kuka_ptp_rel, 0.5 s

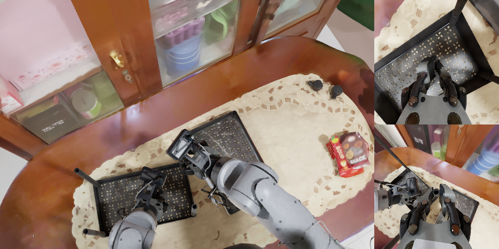R joints -89 -74 74 -122 -77 -4 55, 433 -104 224, 73 38 -57, 47 -89 1, 14. L joints 80 -89 -60 -81 90 -16 -43, 388 -6 19, 43 -42 -80, -71 -71 -1, 0. Camera 208 -12 1222, 26 -13 -96, -45 -89 0

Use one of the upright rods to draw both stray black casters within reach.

R: PTP_REL {A1 -0.01, A2 -0.29, A3 0.24, A4 -0.78, A5 0.06, A6 -0.22, A7 -1.50}
R: GRIP(50.3)
